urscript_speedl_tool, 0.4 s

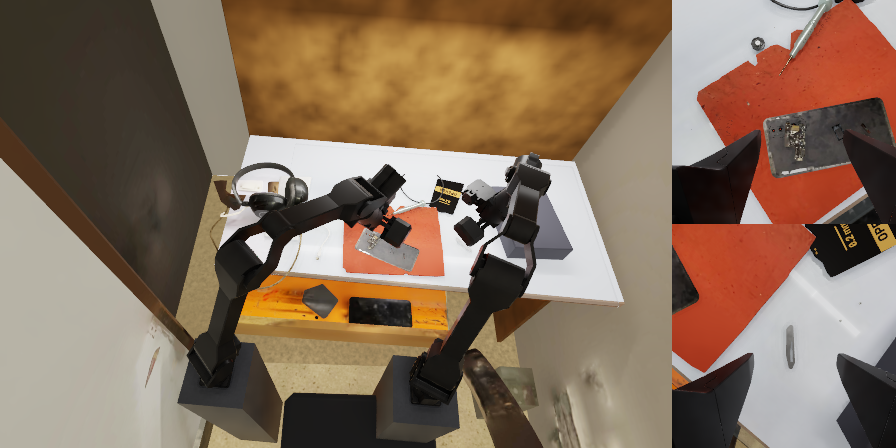R 372 823 549, -16 96 22, 79 -1 61, 60. L 123 819 553, 29 88 39, 81 0 -59, 60. Camera 917, 2 83 56, 100 -3 0

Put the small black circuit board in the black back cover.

halt
